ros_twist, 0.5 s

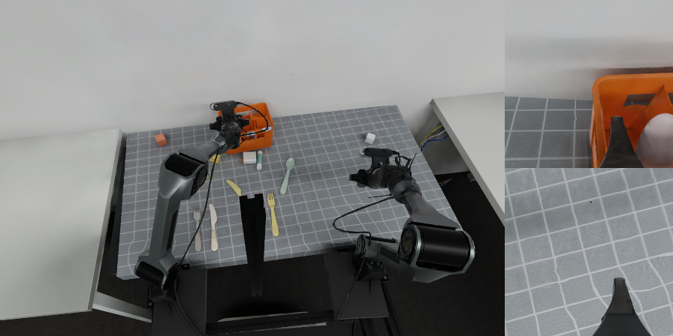R 236 -353 146, 46 -8 -88, -17 -98 0, 37. L 557 78 134, 83 2 -56, 3 -100 1, 41. Camera -200 46 970, 53 -3 -85, -10 -100 -2

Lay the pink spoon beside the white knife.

right_twist: {linear: {x: 0.000, y: 0.000, z: 0.000}, angular: {x: 0.00, y: 0.00, z: 0.00}}
right_gripper: {position: 0.036}
left_twist: {linear: {x: -0.002, y: -0.004, z: -0.002}, angular: {x: 0.00, y: 0.00, z: 0.00}}
left_gripper: {position: 0.041}
